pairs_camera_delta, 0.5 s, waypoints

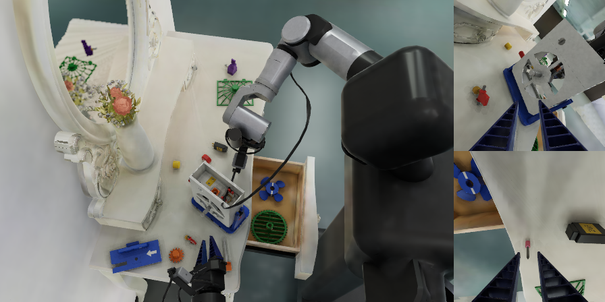R 63 -24 1269, 4 27 96, -97 -24 11, 27. L -56 255 1044, -10 -79 61, 67 -51 -55, 31. Camera 1124, 0 -49 -87

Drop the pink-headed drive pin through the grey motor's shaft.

R: position x=+1 y=+1 z=+4 rotation rx=+0.0 ry=+0.1 rz=-0.2 grip=-5 | L: position x=+0 y=+0 z=+0 rotation rx=+0.1 ry=-0.1 rz=-0.1 grip=+1
